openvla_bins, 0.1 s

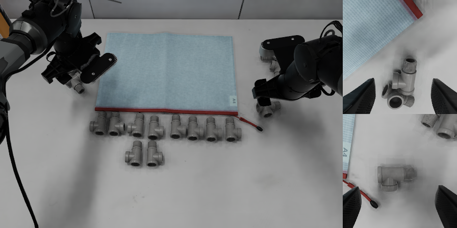R 234 -40 720, 1 22 97, 99 -17 3, 76. L -213 -92 756, -10 38 92, -67 66 -35, 58. Camera 703, 0 -46 -89

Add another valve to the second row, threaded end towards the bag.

128 132 141 126 128 127 197 128 128 128 128 128 128 151
